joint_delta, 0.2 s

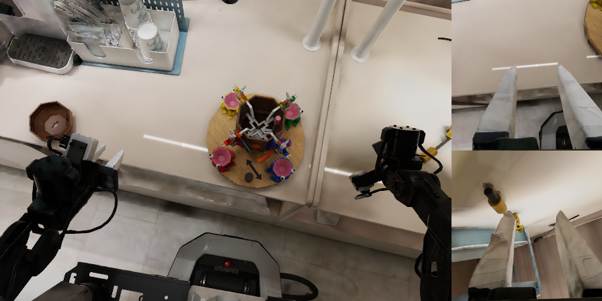R joints 6 121 -75 13 -23 -129, 462 -352 95, 50 -35 -80, 75 63 20, 35. L joints -2 77 -36 -7 -5 3, 322 302 220, 78 -11 -61, -14 -99 0, 39. Camera 164 24 935, 27 5 -96, 17 -99 0

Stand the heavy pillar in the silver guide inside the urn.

R432523580392478350501 L500500500500500500501
